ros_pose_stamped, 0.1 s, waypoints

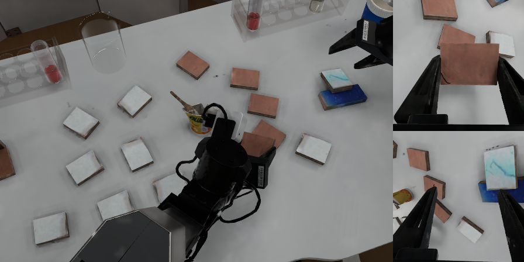R 428 -340 103, 35 40 -85, -38 -77 -52, 62. L 326 -117 70, 48 -73 -50, -65 -67 36, 56. Camera 78 73 741, 42 -14 -90, -32 -95 0
right_pose: {position: {x: 0.4280, y: -0.3398, z: 0.1025}, orientation: {x: -0.932, y: 0.235, z: -0.127, w: 0.245}}
right_gripper: {position: 0.0616}
left_pose: {position: {x: 0.3263, y: -0.1169, z: 0.0701}, orientation: {x: 0.831, y: -0.239, z: 0.381, w: 0.327}}
left_gripper: {position: 0.0557}

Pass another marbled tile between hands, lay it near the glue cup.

right_pose: {position: {x: 0.4258, y: -0.3434, z: 0.0822}, orientation: {x: -0.972, y: 0.150, z: -0.130, w: 0.129}}
right_gripper: {position: 0.0631}
left_pose: {position: {x: 0.3160, y: -0.1194, z: 0.0541}, orientation: {x: 0.871, y: -0.285, z: 0.334, w: 0.219}}
left_gripper: {position: 0.0145}
